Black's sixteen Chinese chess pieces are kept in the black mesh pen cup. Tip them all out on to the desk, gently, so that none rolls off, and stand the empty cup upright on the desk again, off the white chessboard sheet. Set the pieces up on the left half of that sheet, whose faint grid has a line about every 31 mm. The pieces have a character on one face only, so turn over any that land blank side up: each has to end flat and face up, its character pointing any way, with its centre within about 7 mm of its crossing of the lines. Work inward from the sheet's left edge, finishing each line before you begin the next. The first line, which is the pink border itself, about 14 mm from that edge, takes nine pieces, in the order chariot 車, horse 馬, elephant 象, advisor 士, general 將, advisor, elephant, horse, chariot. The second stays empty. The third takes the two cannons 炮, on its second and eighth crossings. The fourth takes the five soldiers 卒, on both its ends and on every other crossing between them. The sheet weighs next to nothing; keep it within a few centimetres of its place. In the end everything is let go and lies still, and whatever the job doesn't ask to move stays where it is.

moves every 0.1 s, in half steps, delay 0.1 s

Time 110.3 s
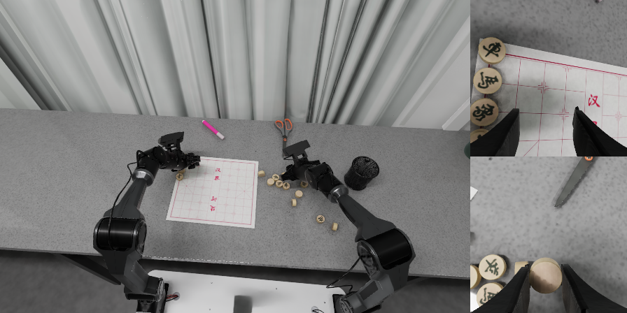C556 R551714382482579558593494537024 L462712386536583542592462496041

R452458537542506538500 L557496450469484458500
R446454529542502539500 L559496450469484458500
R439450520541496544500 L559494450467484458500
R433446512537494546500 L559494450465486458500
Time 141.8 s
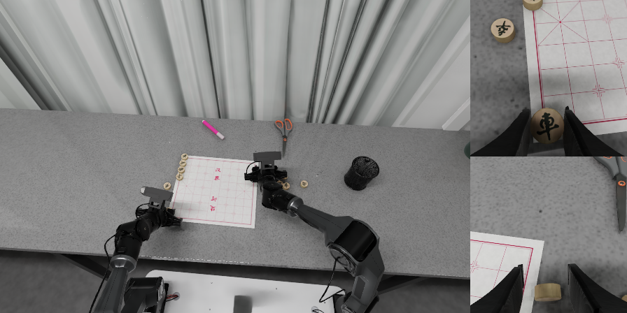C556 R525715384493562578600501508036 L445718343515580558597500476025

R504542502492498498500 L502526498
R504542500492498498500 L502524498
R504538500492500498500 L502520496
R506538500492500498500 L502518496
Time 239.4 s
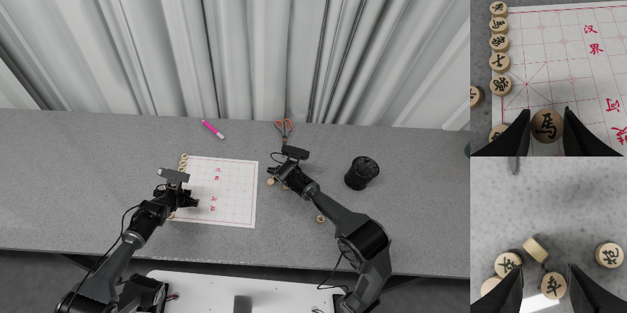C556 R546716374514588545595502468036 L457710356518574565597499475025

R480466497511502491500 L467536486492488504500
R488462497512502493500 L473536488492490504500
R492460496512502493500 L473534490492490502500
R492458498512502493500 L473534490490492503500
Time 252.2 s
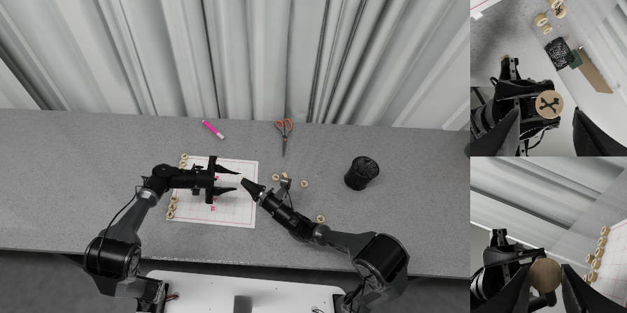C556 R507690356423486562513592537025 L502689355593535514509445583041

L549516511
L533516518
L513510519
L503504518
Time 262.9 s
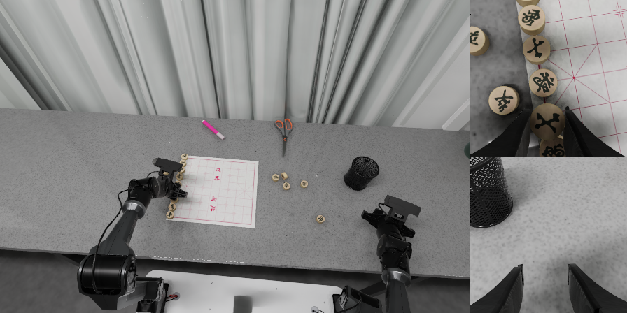C556 R620709337533564570590500457036 L447721364513589543595501469025

L504520502
L504520502
L504520500
L504518500
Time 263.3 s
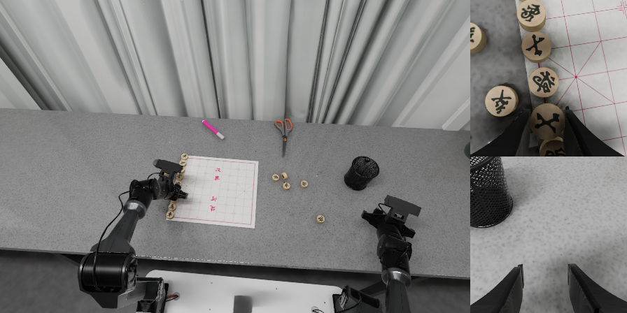C556 R620709337533564570590500457036 L447723364513589544595501469025

L504514502
L504510502
L504508500
L504508500
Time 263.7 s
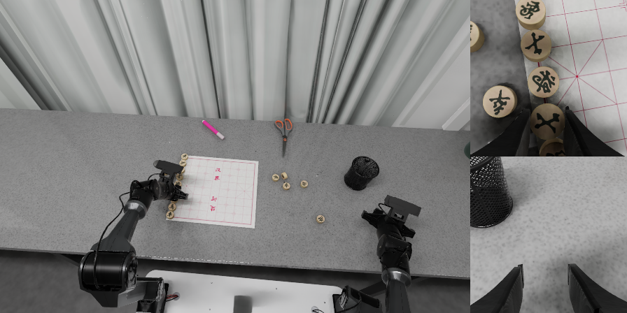C556 R620709337533564570590500457036 L447724364514589544595500469025

L504508500
L504508500
L502504500
hold
hold
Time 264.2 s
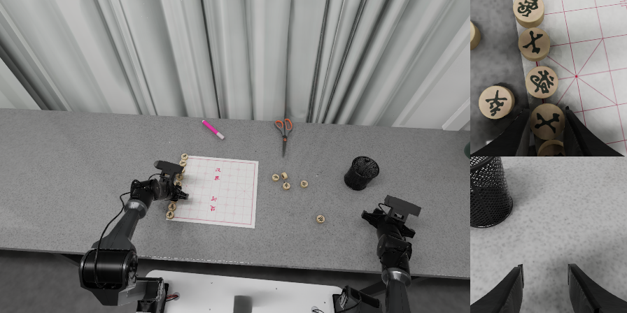C556 R620709337533564570590500457036 L447725364514589543595499469025

L500500500500500500514
L500500500500500500512
L500500500500500500506
hold
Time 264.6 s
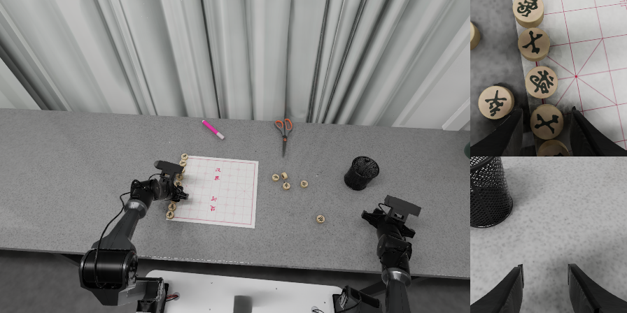C556 R620709337533564570590500457036 L447725364514589543595499469036

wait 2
L500466498
L500432498
L500438498
L498458496
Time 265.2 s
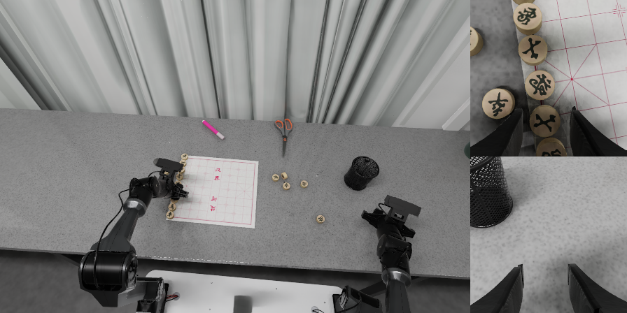C556 R620709337533564570590500457036 L448720365515589542595499469036

L496482494
L498488496
L496488496
L498490498
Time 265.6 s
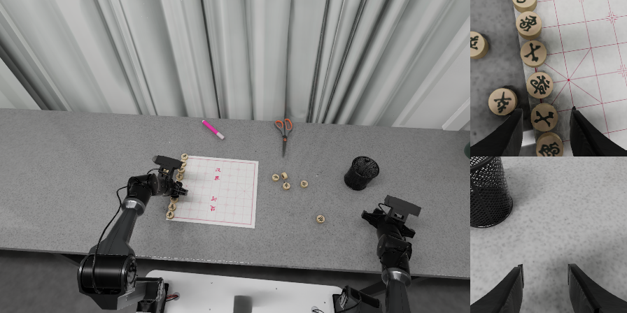C556 R620709337533564570590500457036 L447718364515590542595499469036

L498494500
hold
hold
hold
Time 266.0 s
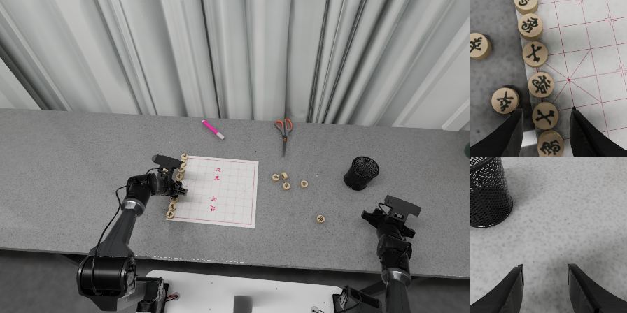C556 R620709337533564570590500457036 L447717364514589542595499469036

hold
L508498506500504500500
L535492520502512498500
L575486540506526498500
L626486556508540496500
L674488562508552494500
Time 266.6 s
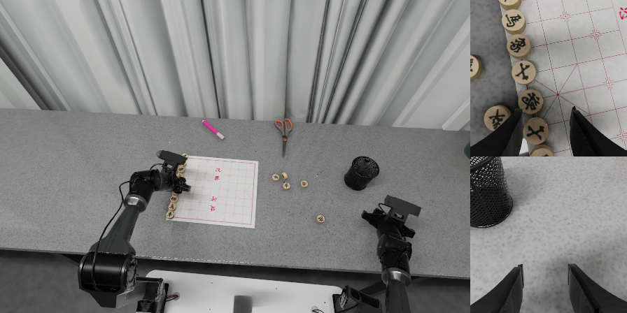C556 R620709337533564570590500457036 L453714368518588544593500462036

L720486557511562489500
L761484540513568487500
L791486510515574483500
L704488496513550485500
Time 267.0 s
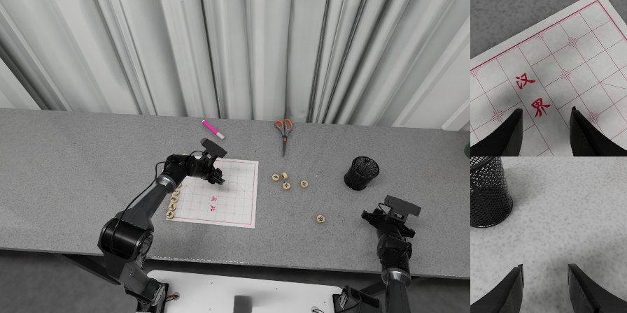C556 R620709337533564570590500457036 L490713377536585537573499432036

L710490467513550483500
L741488437513556481500
L784486397515566477500
L699484412511546481500
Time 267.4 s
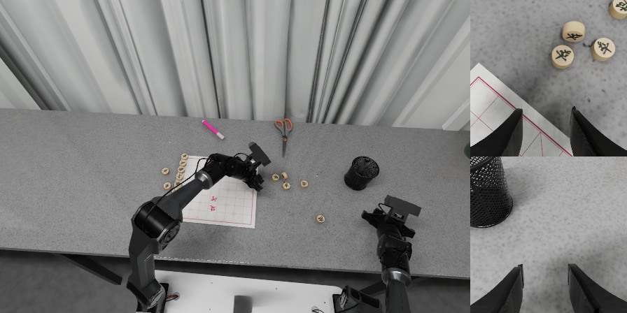C556 R620709337533564570590500457036 L528715371552581526547498412036

L678482397511542481500
L673478383511542479500
L678476365511544475500
L650476365507538478500
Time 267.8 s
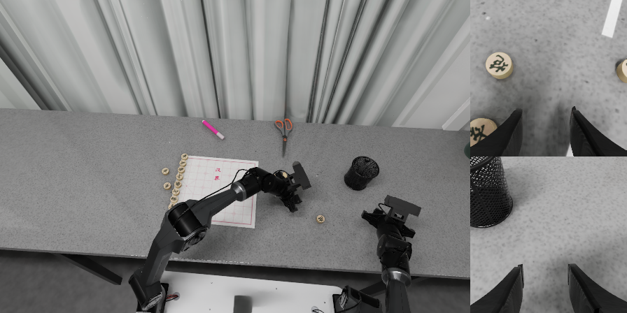C556 R620709337533564570590500457036 L559720353562578513521499402036

L598468404505524480500
L551456453505510484500
L525448484505504484500
L514446497503500484500
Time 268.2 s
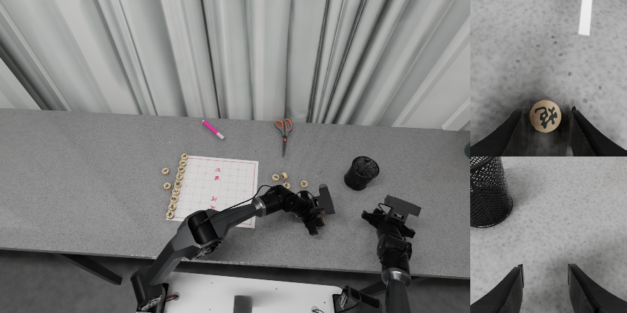C556 R620709337533564570590500457036 L574723337565576503506499400036

L510448501503498486500
L510450501503498486500
L510450501503498486500
L508454502503498488500
